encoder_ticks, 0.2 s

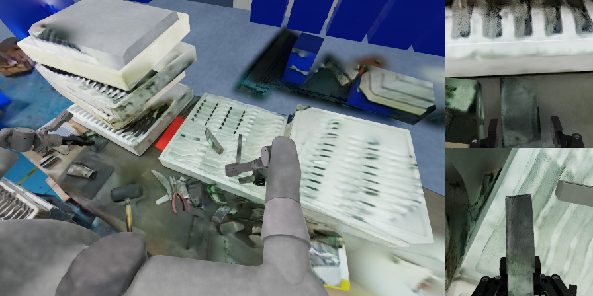R joints 48 94 -63 -83 5 -19 68, 330 -547 176, 12 10 -99, 98 14 14, 21. L joints -34 42 33 -72 -29 46 -29, 569 300 92, 54 -30 -79, -48 -88 1, 52. Camera 30 -406 888, 53 0 -85, 1 -100 1
2591,3117,1326,1100,2106,1828,2822,21,1667,2531,2426,1224,1717,2571,1722,52

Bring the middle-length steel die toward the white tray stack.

2599,3096,1339,1069,2100,1873,2844,0,1667,2531,2426,1224,1717,2571,1722,53
